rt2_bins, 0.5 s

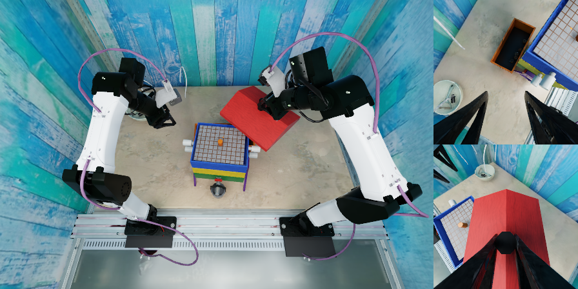R 306 -107 380, 51 48 -71, 70 -72 1, 24. L 322 206 294, 25 -43 -86, -88 -48 -1, 59. Camera -108 22 852, 49 3 -87, 1 -100 -2

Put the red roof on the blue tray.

0 110 165 123 129 128 176 255 128 128 128 128 128 128 93
